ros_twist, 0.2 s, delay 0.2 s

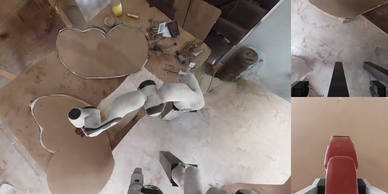R 775 -28 197, 20 18 -96, 65 -76 -1, 32. L 331 302 305, -1 -1 -100, 0 -100 1, 78. Camera 304 2 1289, 2 -25 -97, -100 -7 0

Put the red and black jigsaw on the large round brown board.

right_twist: {linear: {x: -0.007, y: -0.005, z: 0.003}, angular: {x: 0.00, y: 0.05, z: -0.02}}
right_gripper: {position: 0.056}
left_twist: {linear: {x: 0.000, y: 0.000, z: 0.000}, angular: {x: 0.00, y: 0.00, z: 0.00}}
left_gripper: {position: 0.078}
